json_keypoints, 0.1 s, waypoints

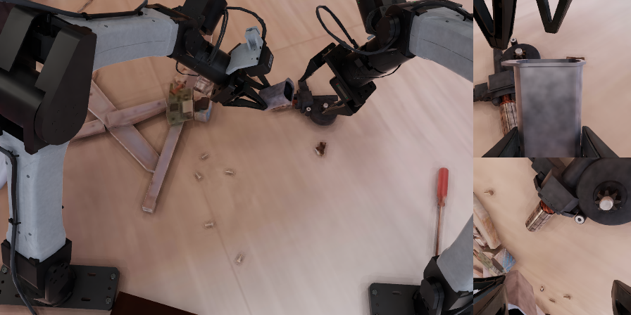R 358 -121 108, 12 51 -85, -61 -64 -47, 73. L 355 -19 98, -11 -81 -57, -99 15 -1, 42. Camera -115 6 709, 48 2 -88, 6 -100 0
{"right": {"points": [343.5, -183.0, 209.5, 386.1, -91.6, 129.6, 329.9, -150.8, 85.6]}, "left": {"points": [368.6, 78.4, 166.4, 324.3, -14.5, 97.3, 385.6, -23.5, 97.9]}}

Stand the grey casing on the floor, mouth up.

{"right": {"points": [330.7, -180.3, 223.4, 359.9, -74.2, 158.7, 331.8, -136.1, 103.6]}, "left": {"points": [367.4, 76.6, 159.6, 339.4, -20.4, 93.8, 359.1, -23.9, 93.7]}}
